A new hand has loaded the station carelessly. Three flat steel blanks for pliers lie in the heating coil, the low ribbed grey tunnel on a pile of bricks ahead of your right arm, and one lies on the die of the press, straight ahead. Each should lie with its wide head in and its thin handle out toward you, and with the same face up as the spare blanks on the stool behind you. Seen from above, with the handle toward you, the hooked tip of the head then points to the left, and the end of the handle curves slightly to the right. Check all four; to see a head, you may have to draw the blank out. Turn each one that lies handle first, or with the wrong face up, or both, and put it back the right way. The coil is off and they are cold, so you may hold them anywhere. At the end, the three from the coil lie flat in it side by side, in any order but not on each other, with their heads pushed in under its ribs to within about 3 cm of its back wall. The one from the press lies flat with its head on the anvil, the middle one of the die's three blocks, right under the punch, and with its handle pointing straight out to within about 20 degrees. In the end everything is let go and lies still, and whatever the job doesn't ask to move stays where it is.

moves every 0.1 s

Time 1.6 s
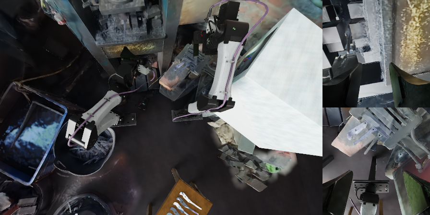C579 R559649349494590544599502510087 L461663361511516598494599484046

L498458520511499497500
L500467512510500497500
L501477505507501498500
L501480504506501498500
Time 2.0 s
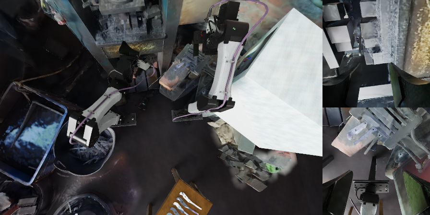C579 R559649349494590544599502510087 L460658364510512599496599488046

L500481504506501498500
L500481504506500498500
L500483503505500498500
L501487502504500499500
